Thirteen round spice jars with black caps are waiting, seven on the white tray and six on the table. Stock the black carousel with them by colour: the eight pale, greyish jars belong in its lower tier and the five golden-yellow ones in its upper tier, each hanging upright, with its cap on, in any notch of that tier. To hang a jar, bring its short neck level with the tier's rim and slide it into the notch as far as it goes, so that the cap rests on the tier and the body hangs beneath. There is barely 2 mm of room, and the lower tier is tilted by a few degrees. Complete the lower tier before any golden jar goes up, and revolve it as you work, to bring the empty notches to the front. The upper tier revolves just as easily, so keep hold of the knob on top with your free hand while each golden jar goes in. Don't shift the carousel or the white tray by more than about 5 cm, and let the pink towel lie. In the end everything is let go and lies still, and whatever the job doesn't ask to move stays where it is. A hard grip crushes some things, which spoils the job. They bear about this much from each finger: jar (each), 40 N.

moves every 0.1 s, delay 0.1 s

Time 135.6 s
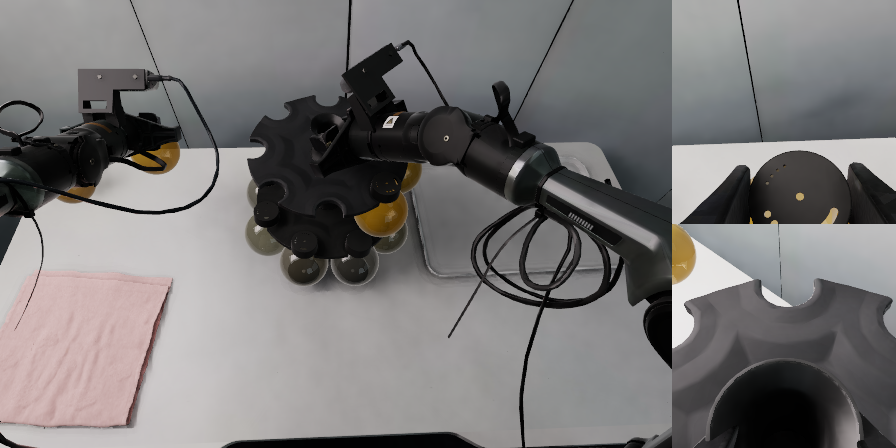C557 R499610362441556558570501571037 L427621378501554584600501498041

L529487483500507501500
L531487480501508501500
L537486477501509501500
L528488482501507500500
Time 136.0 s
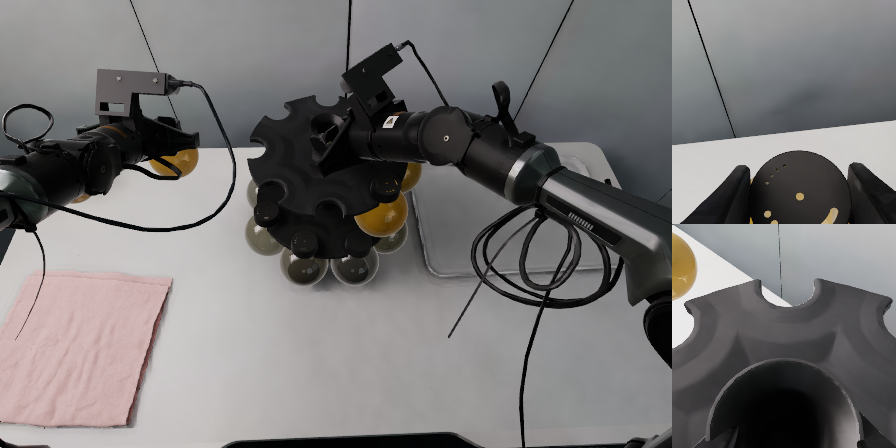C557 R499610362441556558570501571037 L438617373508554584599501490041

L528488482500507500500
L530488481500508500500
L532487480500509501500
L528488482500508501500
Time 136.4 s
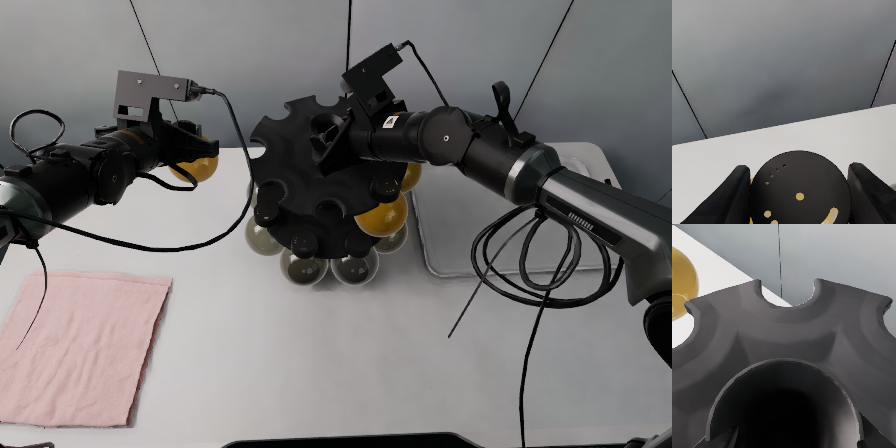C557 R499610362441556558570501571037 L447614368515554583598502481041

L523490485500506500500
L519492487500505500500
L517492489500504499500
L514493490500504500500
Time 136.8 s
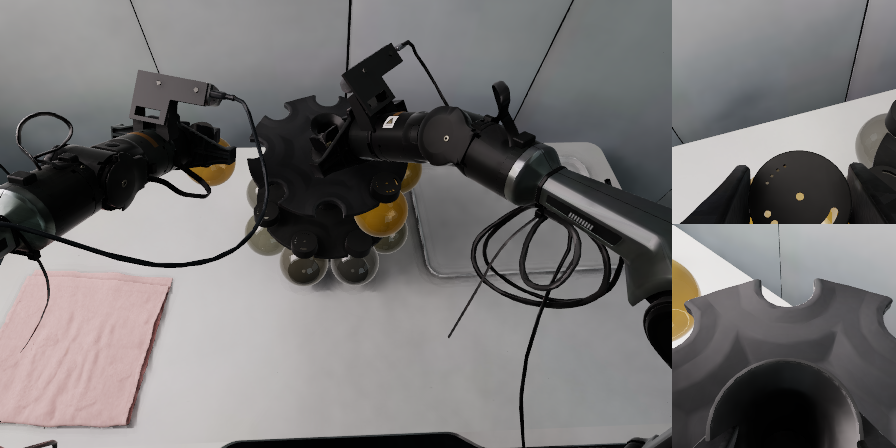C557 R499610362441556558570501571037 L454612365520554582597502475041

L511493491
L510493492
L510493492500502499500
L509493493501503500500
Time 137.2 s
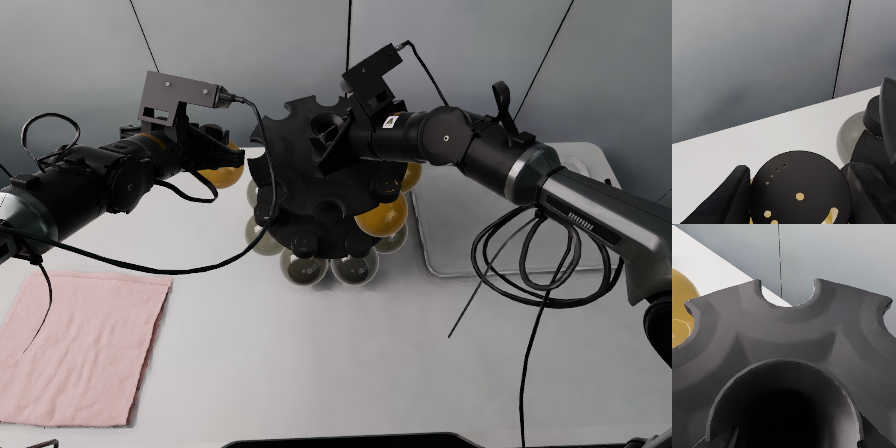C557 R499610362441556558570501571037 L457611363522554581596502473041

L509492493501503500500
L506493494
L504494495
L502495496
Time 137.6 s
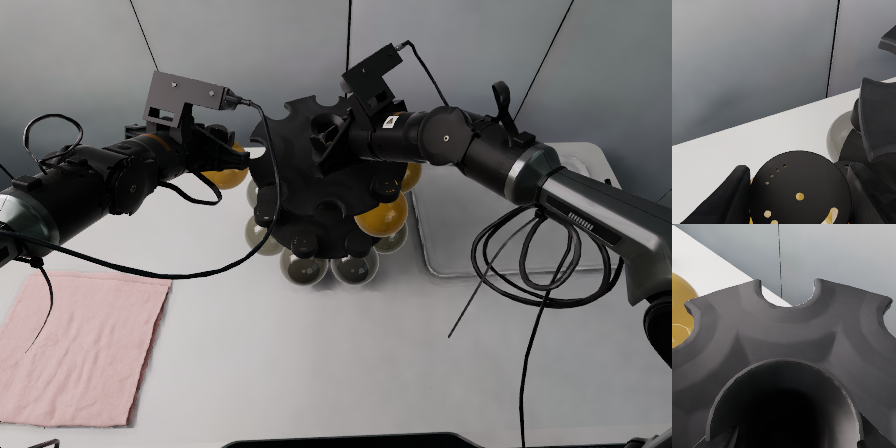C557 R499610362441556558570501571037 L459610362523554581596503471041

L502495496
L502495496
L502496497
L501498498
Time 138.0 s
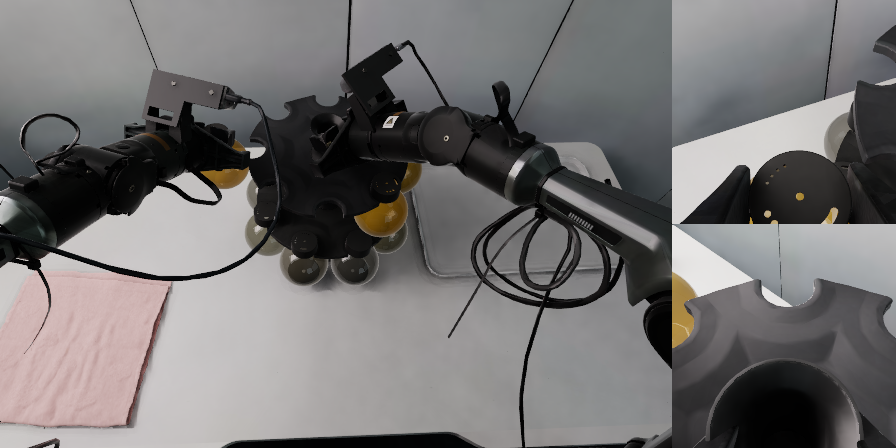C557 R499610362441556558570501571037 L459609362524554581595503470041

hold
hold
hold
L505501500500501499500
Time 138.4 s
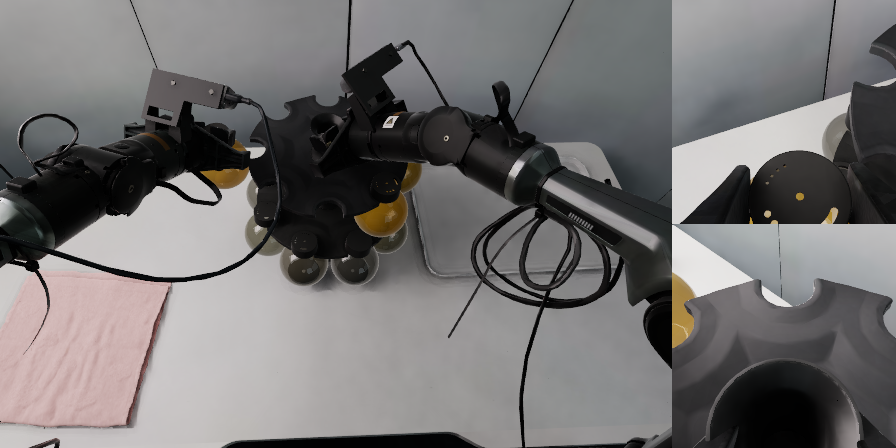C557 R499610362441556558570501571037 L460609361524554581596502470041

L511501500500502498500
L516501500500503498500
L518501501501503498500
L516501502501503499500
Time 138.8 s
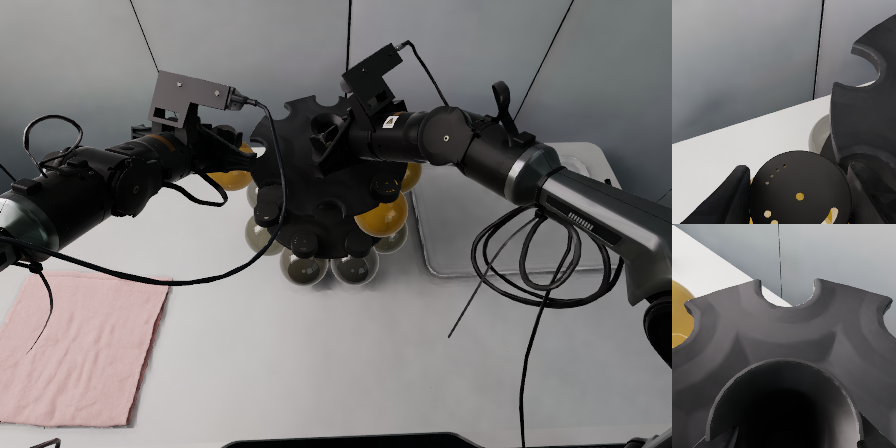C557 R499610362441556558570501571037 L464609360527554580595500468041

L514501504
L515500505501503500500
L516499505502503500500
L517498505502504499500
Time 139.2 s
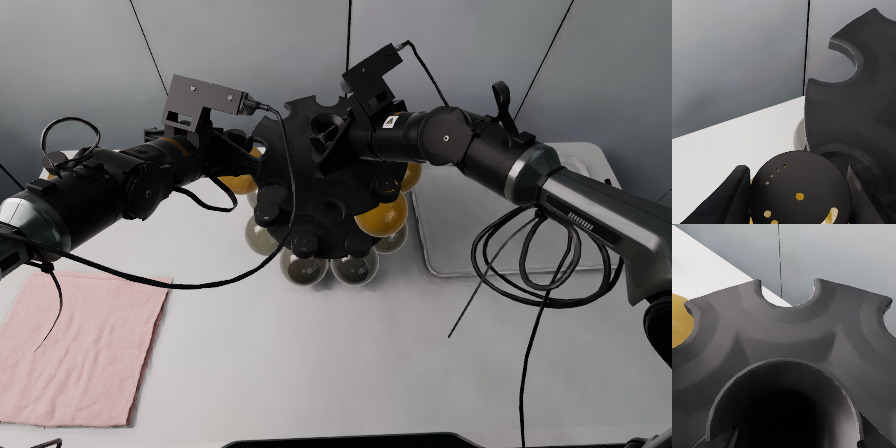C557 R499610362441556558570501571037 L467611360528555579594500466041

L518496504502504499500
L514494505503503499500
L514494504503502498500
L515495504503503498500
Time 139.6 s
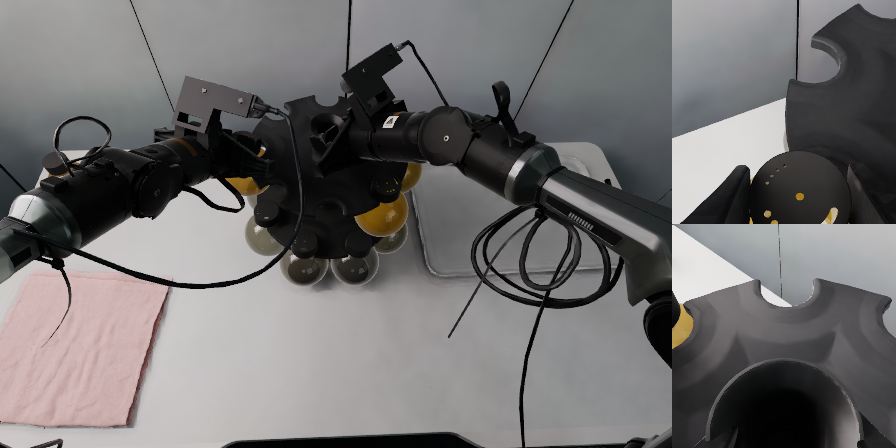C557 R499610362441556558570501571037 L469612360530555578593500464041

L514498504502503500500
L512501504502503501500
L507503504502502501500
L504502504502502501500
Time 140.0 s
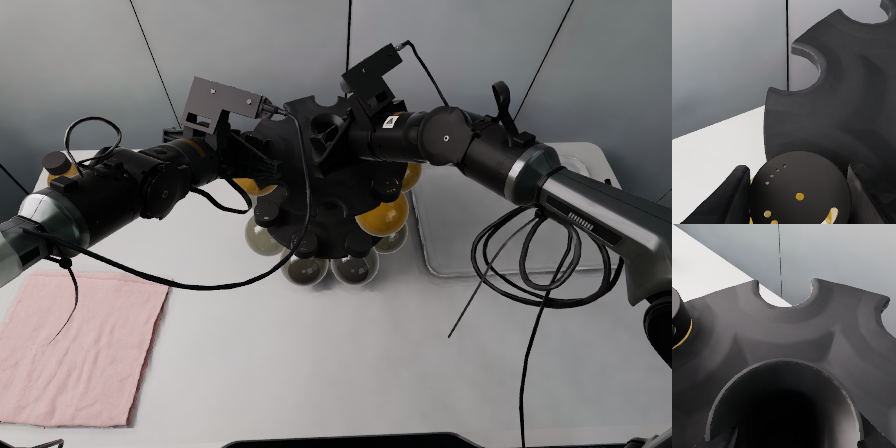C557 R499610362441556558570501571037 L472612360532554578592501462041

L503502504
L503502504
L502502504
L502502503
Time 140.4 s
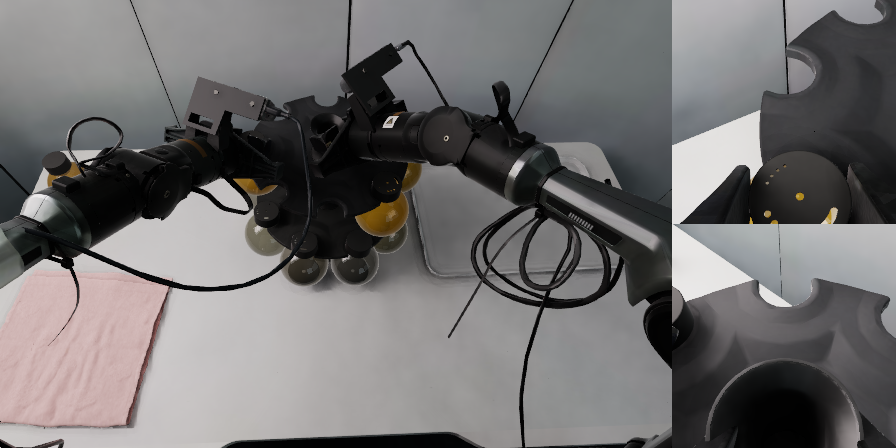C557 R499610362441556558570501571037 L472612360532554578592502460041

L502502503
L501502503
L501502502
L501501502
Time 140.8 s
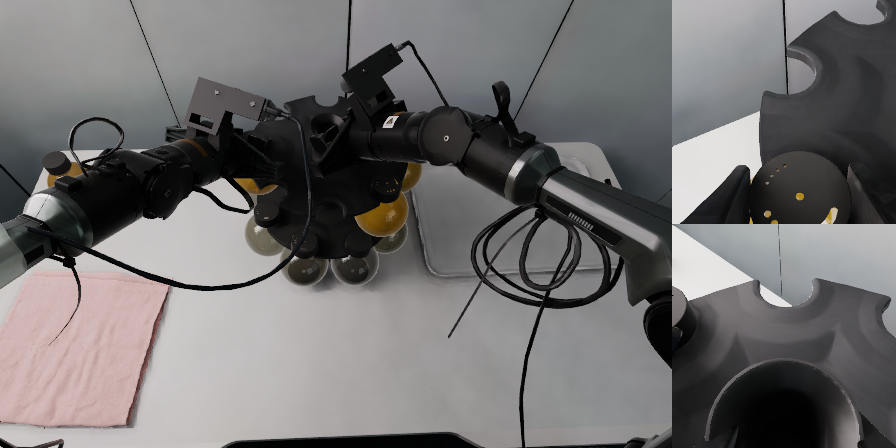C557 R499610362441556558571501571037 L473612361532554578592502460041

hold
hold
L501500501500500500523
L501500500500500500523
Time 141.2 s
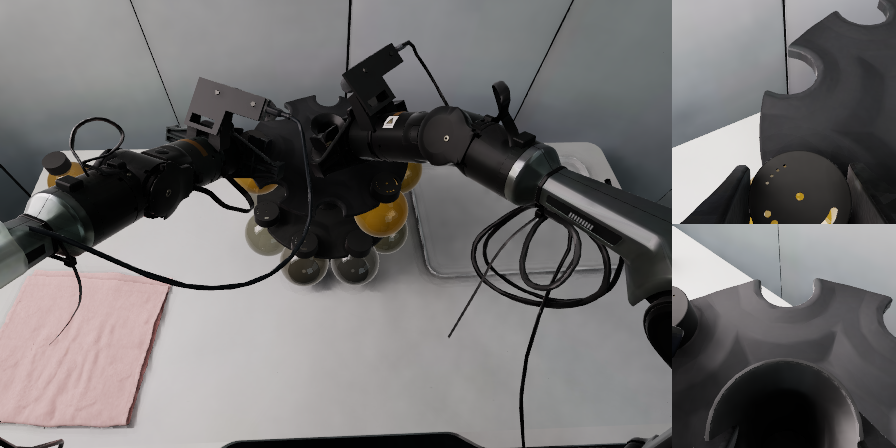C557 R499610362441556558571501571037 L473612361533553578592502460050

L497494493500500500513
L493487486
L482482478500498501500
L473481472499497501500
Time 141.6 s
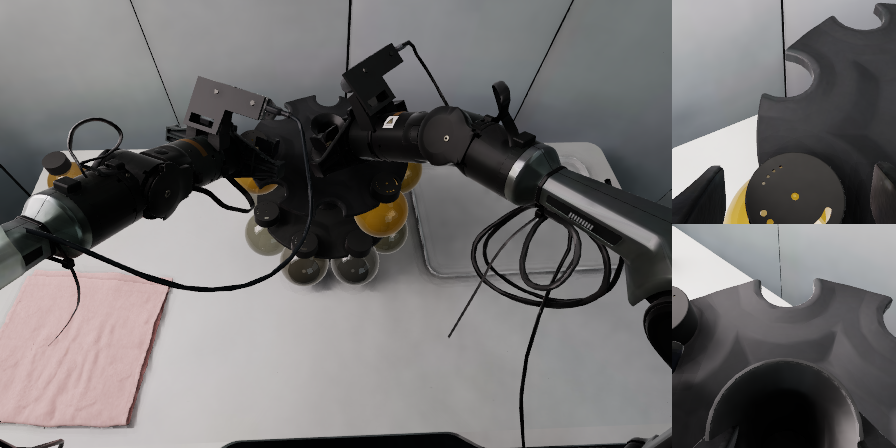C557 R499610362441556558571501571037 L472609359533552579592501461063

L471485474499496502500
L464495482498493502500
L458504489498491501500
L452509493498489501500
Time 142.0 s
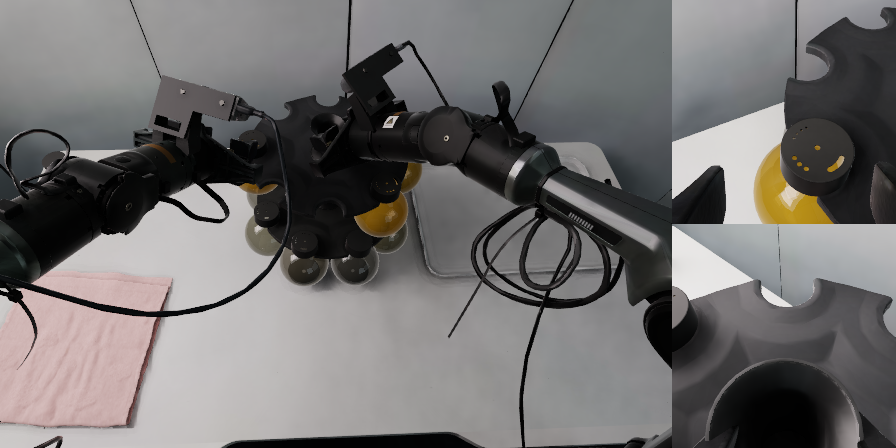C557 R499610362441556558571501571037 L463606353528553580594501466063

L452511498499488501500
L454510502500488501500
L455510504500488500500
L455512506500488501500
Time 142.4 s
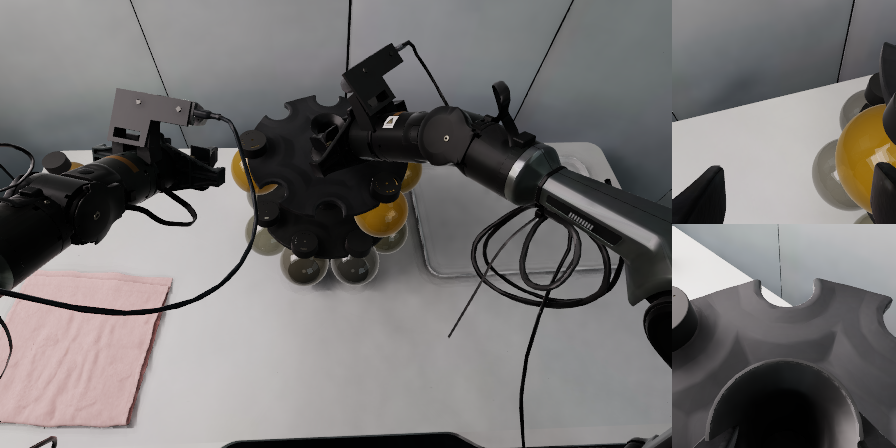C557 R499610362441556558571501571037 L448610354517554582598501479063

L455514507500488501500
L457517508499489501500
L457519509499489501500
L458520509499489501500
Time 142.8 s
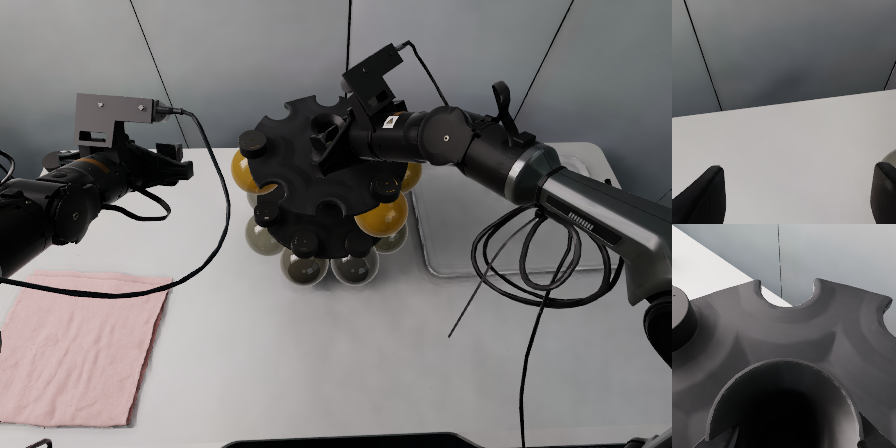C557 R499610362441556558571501571037 L435613358506553584600500492063

L458520509499489501500
L458520509499490501500
L458520509499490501500
L458519509499490500500
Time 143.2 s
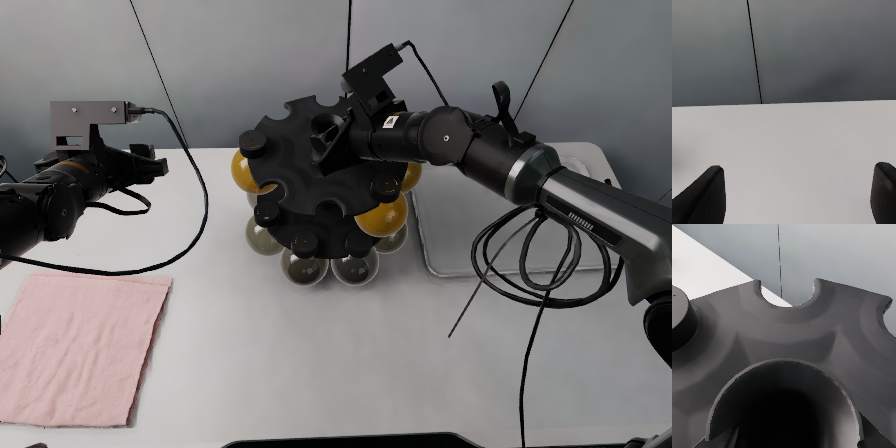C557 R499610362441556558571501571037 L421620361496554584600501504063

L458517509499490500500
L458515510500490500500
L458514511500490500500
L458514511500491501500
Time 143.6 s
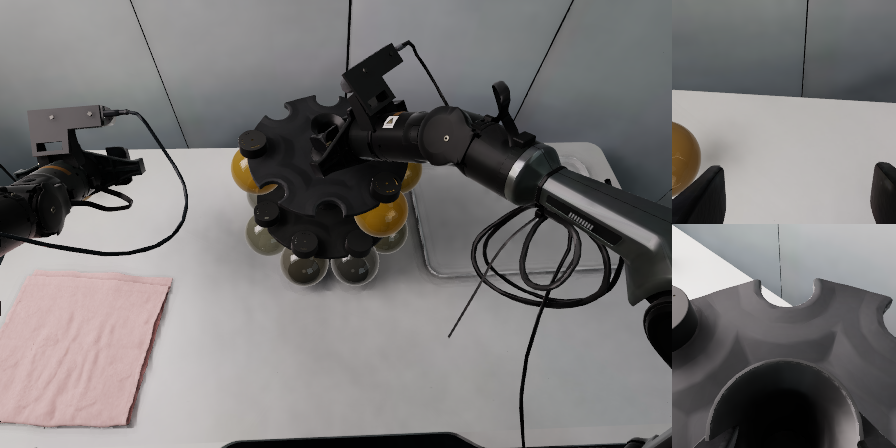C557 R499610362441556558571501571037 L408626365487554583599500515063

L458515511500491501500
L459515510500491501500
L459515510500491500500
L460513509500492500500
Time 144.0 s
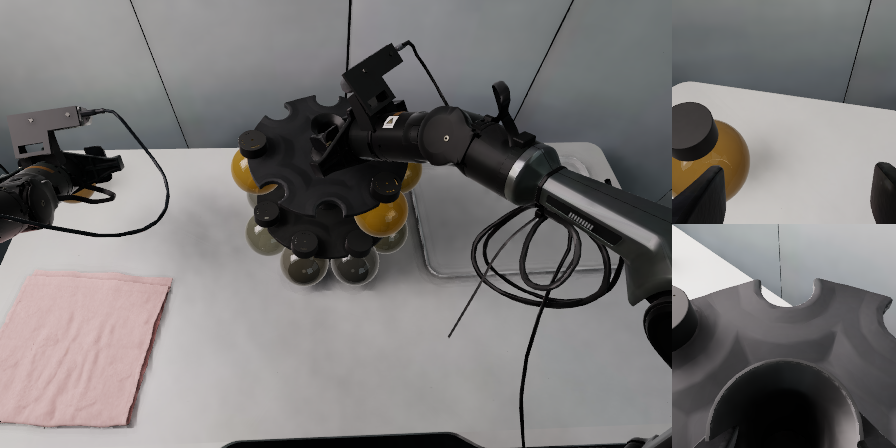C557 R499610362441556558571501571037 L395632369479555581597500525063

L464512508500493500500
L472509506500495501500
L477507505500496501500
L481505503
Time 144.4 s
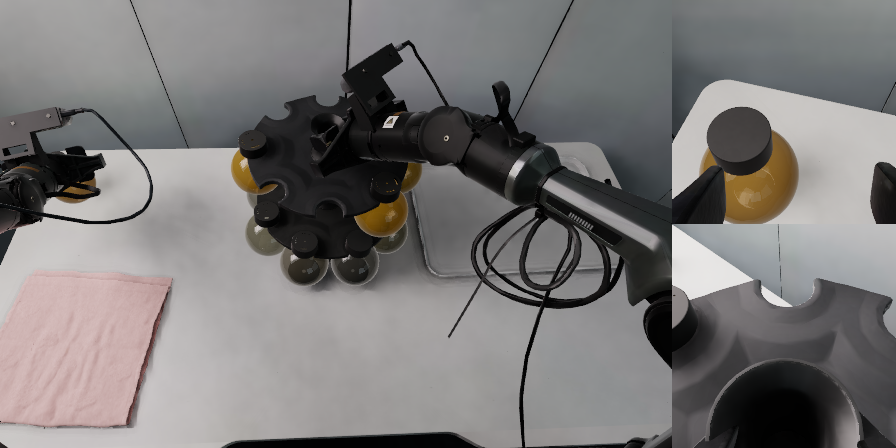C557 R499610362441556558571501571037 L386636372474555580595499532063

L482504502500497501500
L485503501
L487502501
L488502501499498501500
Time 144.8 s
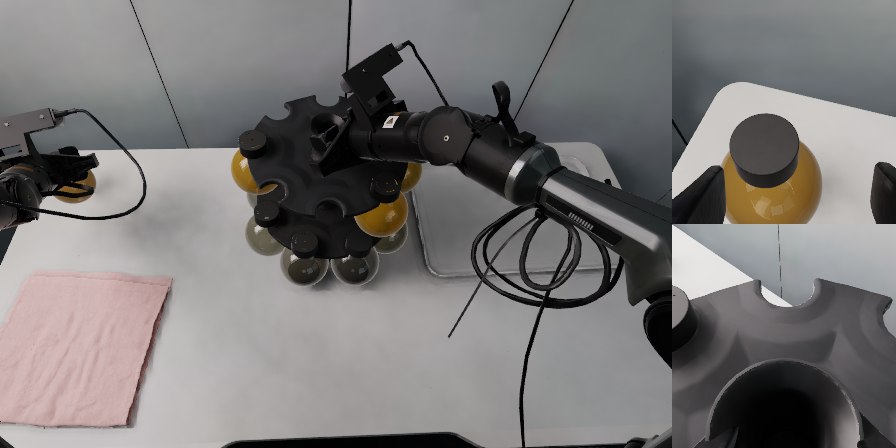C557 R499610362441556558571501571037 L382638373472554579594499534063

L488502501
L489502500
L489503499499498500500
L492502498
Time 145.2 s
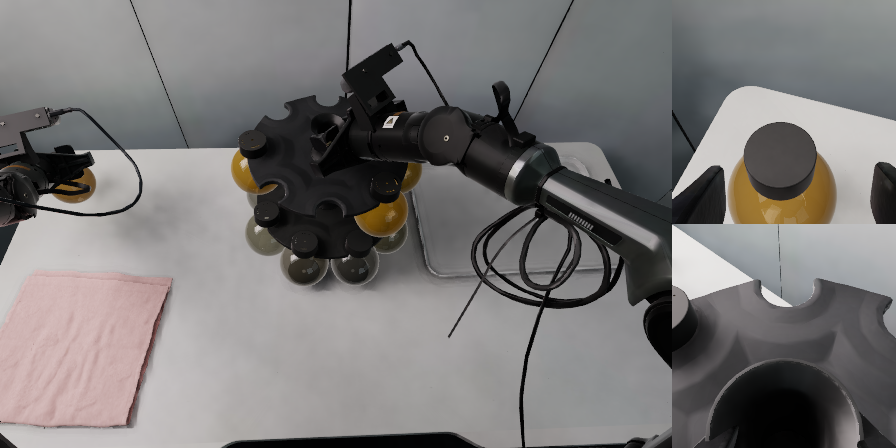C557 R499610362441556558571501571037 L379639374470554579593500535063

L495501497
L496500497
L496500497
L496499497
L496500497
L497500497
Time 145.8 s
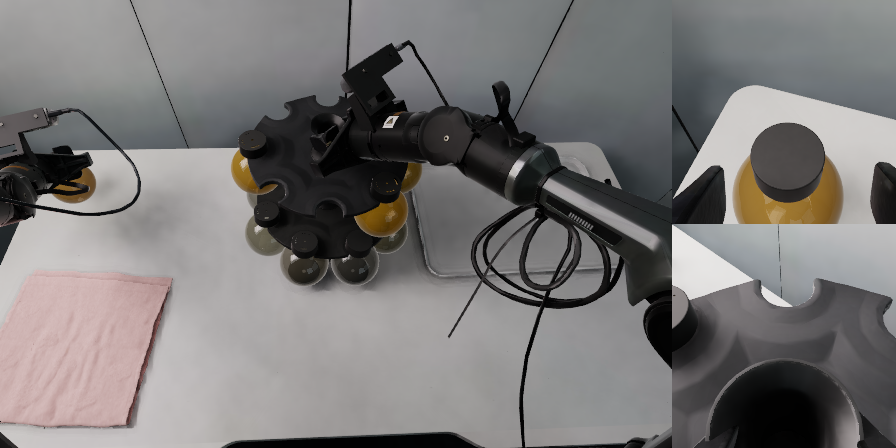C557 R499610362441556558571501571037 L378639374470554578593500536063

L498500498
hold
hold
hold
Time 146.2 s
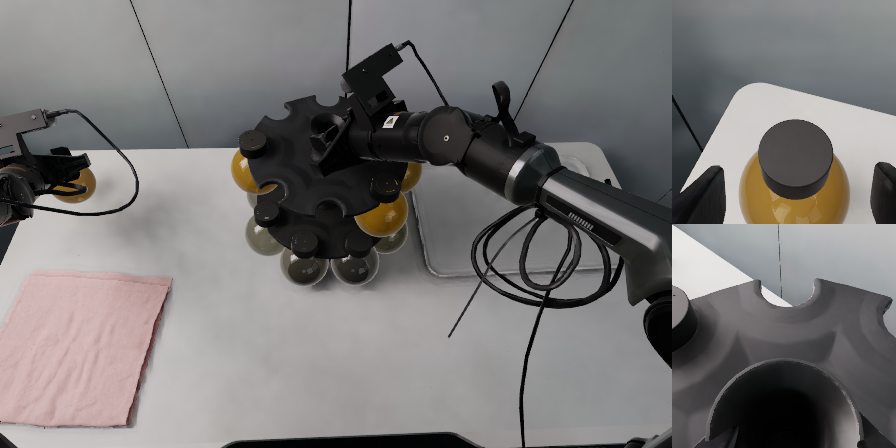C557 R499610362441556558571501571037 L378640374470555578593500536063

hold
L500498500
L500498500
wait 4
L498503506
L496507512
L494513516501500500500
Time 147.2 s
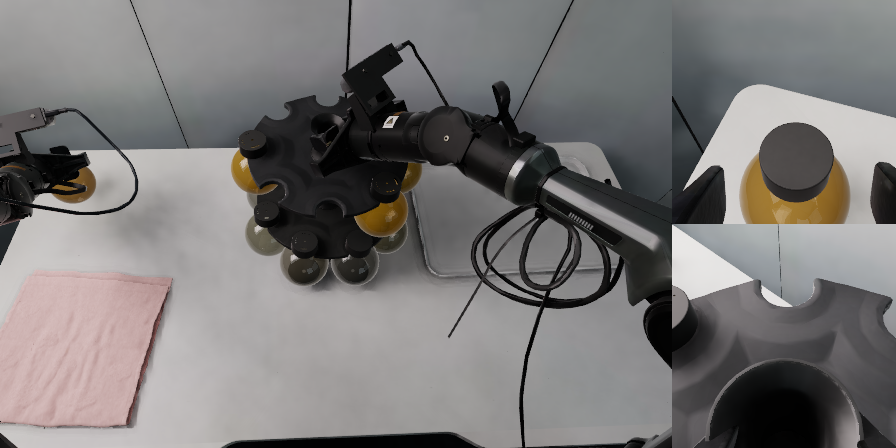C557 R499610362441556558571501571037 L377638376469554579593500536063

L494521517
L495522514
L496518513
L497513510
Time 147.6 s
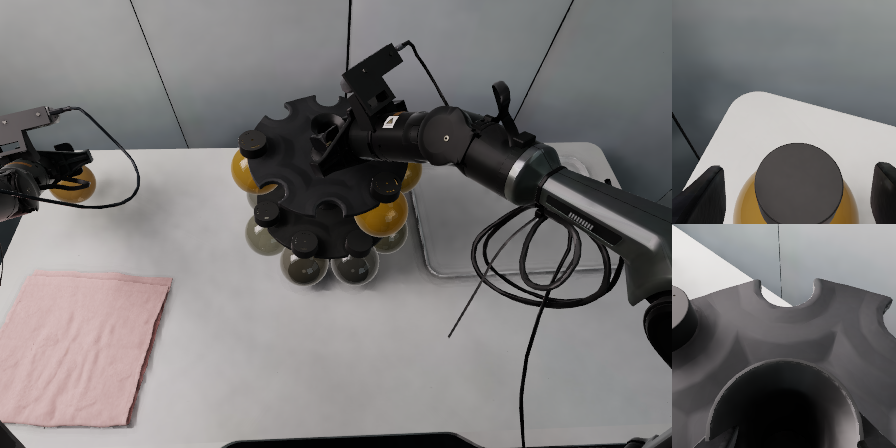C557 R499610362441556558571501571037 L375644380470555578593500537063

L498510508
L499508505
L500507503
L500505502500501501494
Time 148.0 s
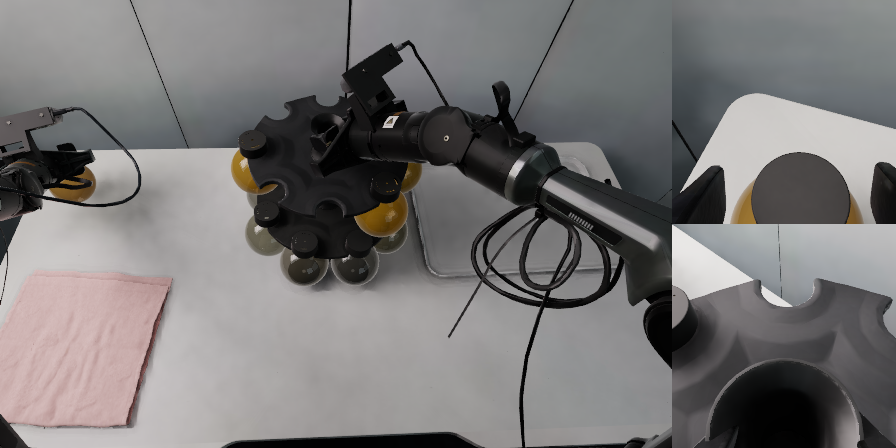C557 R499610362441556558571501571037 L375645381470554578593500537063

L500505502500501501494
L500505502500500500489
L500505502500500500489
L500504501500500500489
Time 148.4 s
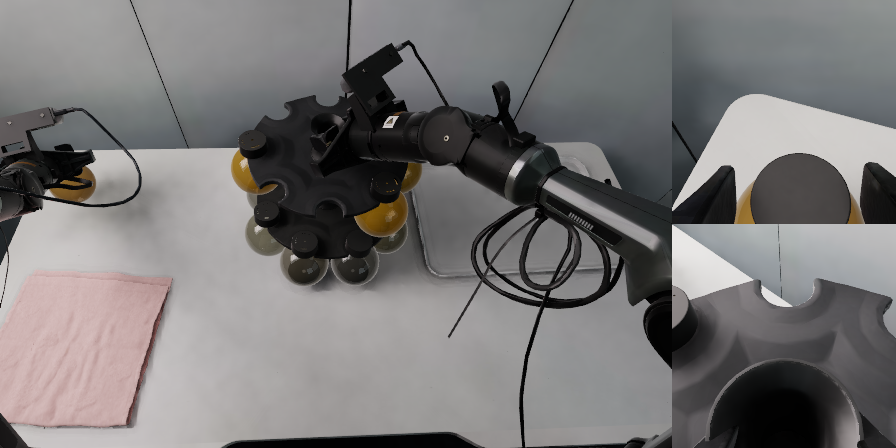C557 R499610362441556558571501571037 L375646382470554578593500536049

L500502501500500500489
L501501500500500500489
L501500500500500500489
L500500500500500500494
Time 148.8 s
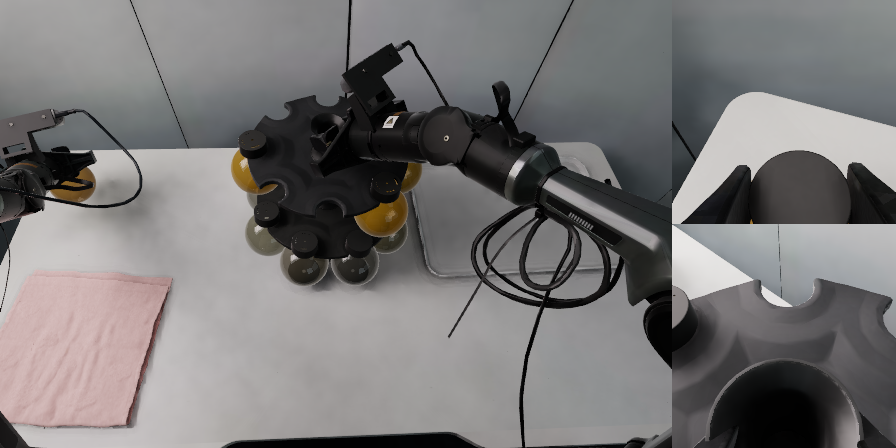C557 R499610362441556558571501571037 L374646382470554578593500536040

L500500500500500500494
L500491500500500500494
L500482500500500500505
L504468497
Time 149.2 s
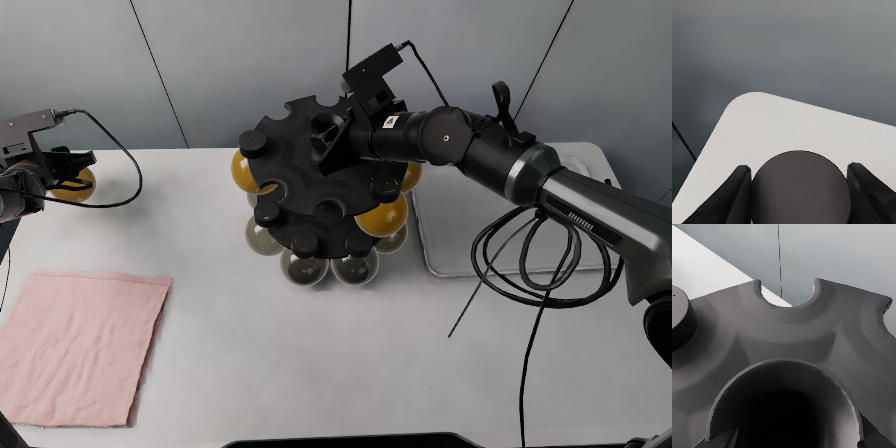C557 R499610362441556558571501571037 L374646382470555578593500536040

L508455495501501500500
L521450488501504500500
L535451481501506500500
L544466476499507500500
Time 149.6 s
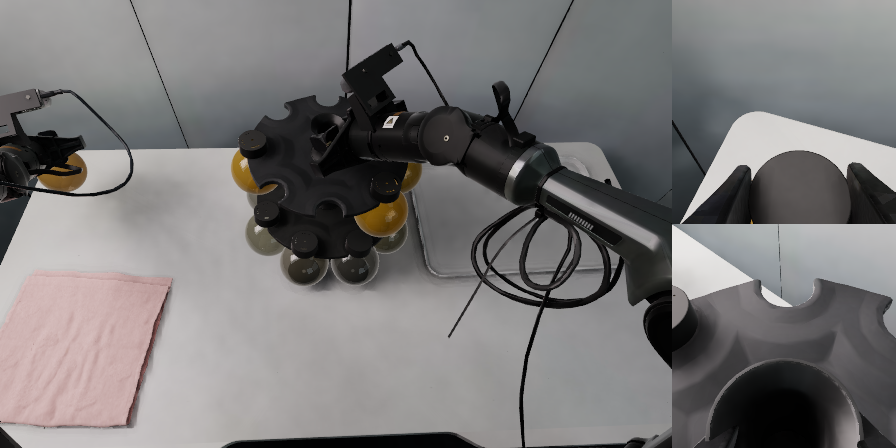C557 R499610362441556558571501571037 L378631379471553579594500534040

L545479475499508500500
L542486476498507500500
L528492483499505500500
L528491484499505500500
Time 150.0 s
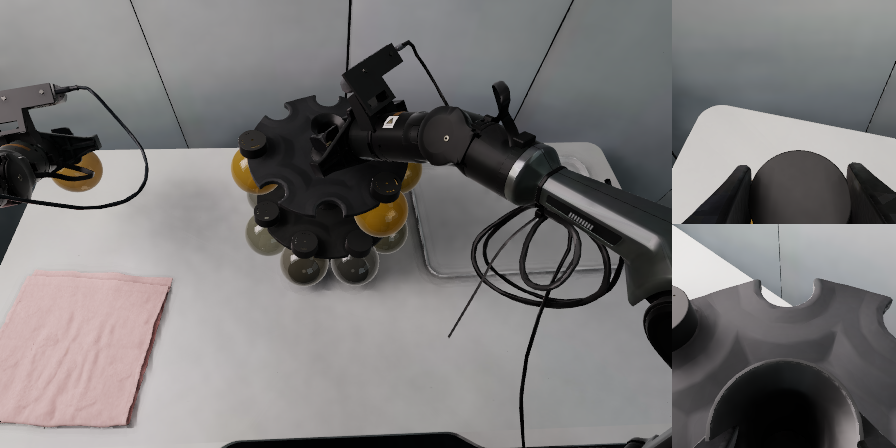C557 R499610362441556558571501571037 L392626372477554581596501526040

L532490481500506500500
L538489477500507500500
L528491483500506500500
L528492484500506500500
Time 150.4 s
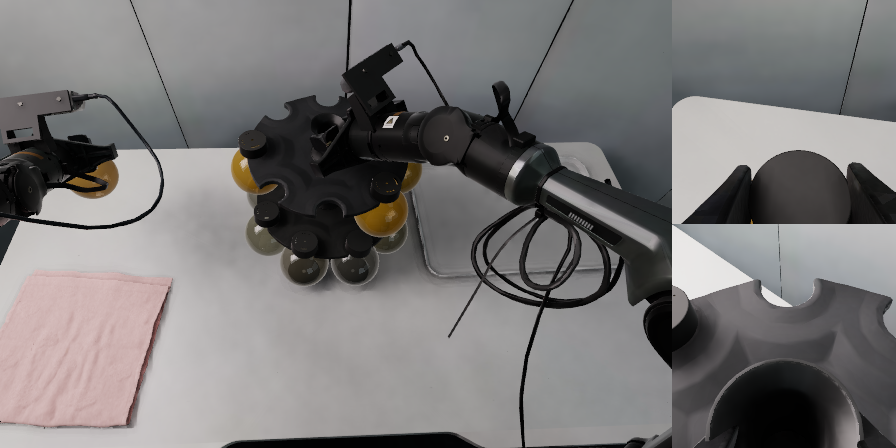C557 R499610362441556558571501571037 L401623367483554582598501520040

L532492481500507500500
L539492477499509500500
L528493483499506500500
L528494482499507500500
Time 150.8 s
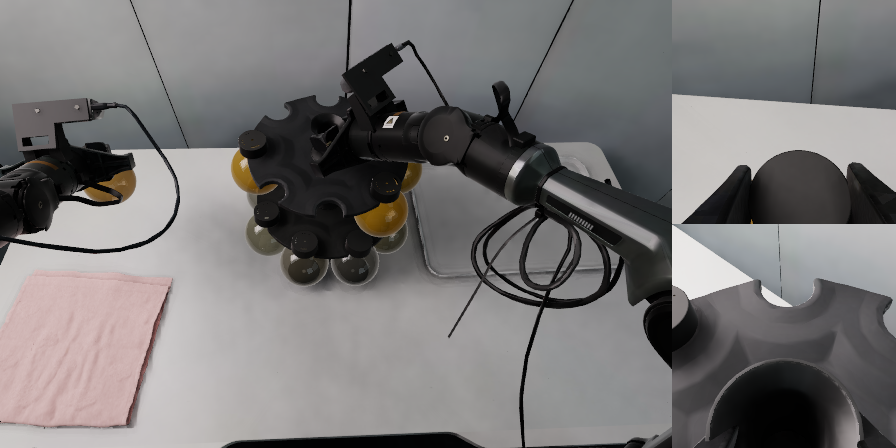C557 R499610362441556558571501571037 L411621362489554584599501512040

L532494479499508500500
L539494476499510500500
L528496482499507500500
L528496482500508500500
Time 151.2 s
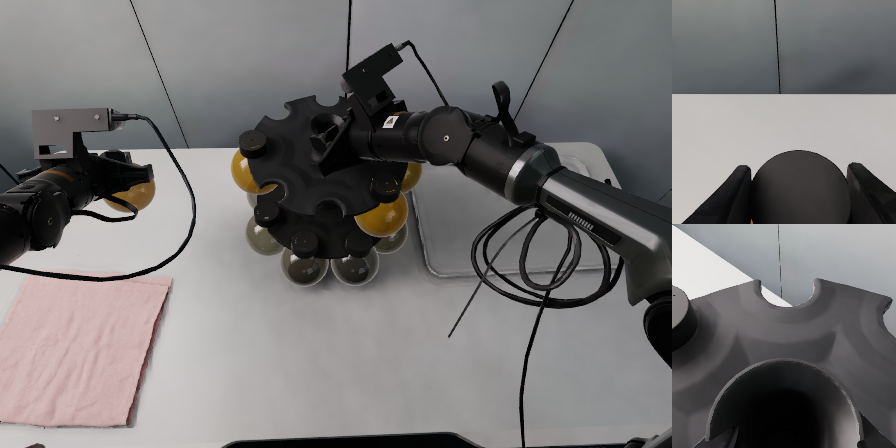C557 R499610362441556558571501571037 L421619357496554584600501504040

L532496479500509501500
L538495476499511501500
L527496482499508501500
L527496482499508500500
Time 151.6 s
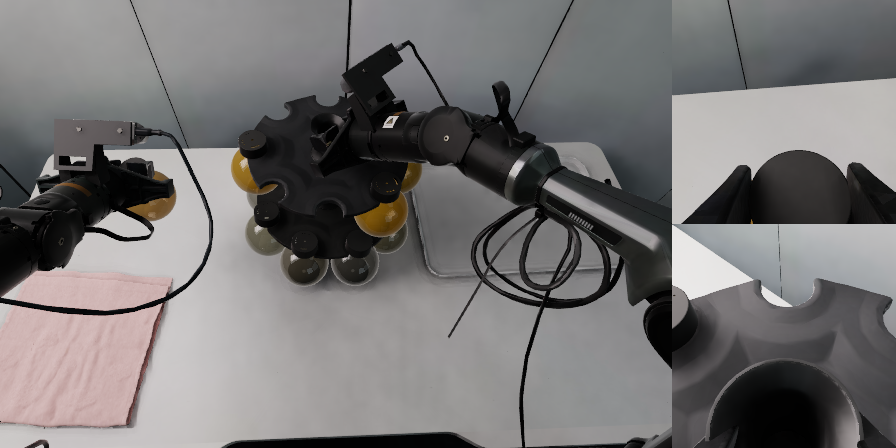C557 R499610362441556558571501571037 L432617351504554584600501494040

L532496479499510500500
L538495476499512501500
L527497482499509501500
L527497482499509501500
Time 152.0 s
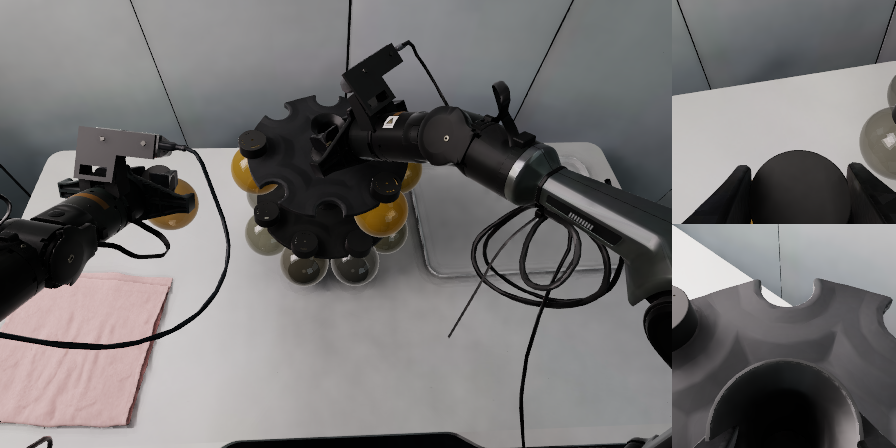C557 R499610362441556558571501571037 L442615346513553583599502483040

L531497480499511501500
L538495477499513501500
L527497483499509501500
L527496483499509500500
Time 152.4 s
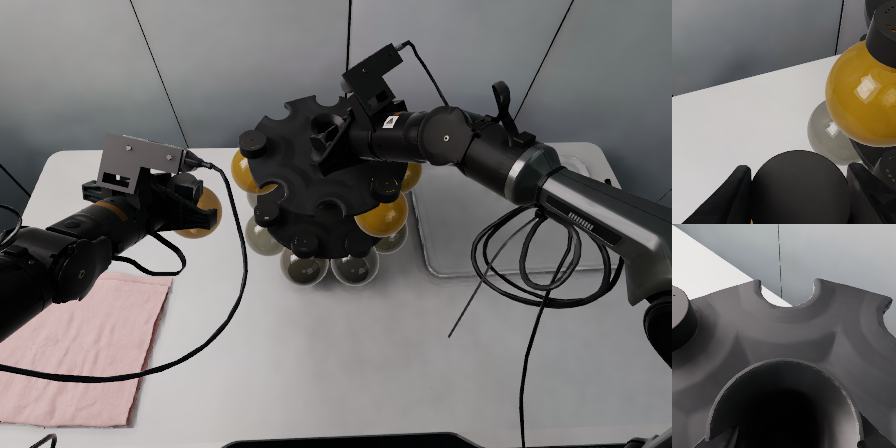C557 R499610362441556558571501571037 L453613341523554581596503471040

L530496483499510500500
L532495482499511500500
L527495485500509500500
L523493489500508500500
